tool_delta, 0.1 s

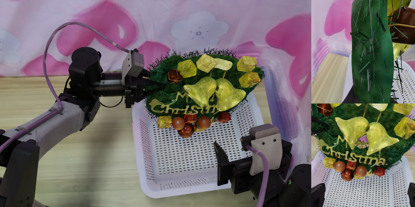R 170 548 127, -22 50 84, 97 0 25, 89. L 12 613 290, 99 10 8, 10 -29 -95, 12. Camera 839, 0 93 36, 100 0 0

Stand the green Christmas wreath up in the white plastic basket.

R500500500500500500501 L479489498503504507488
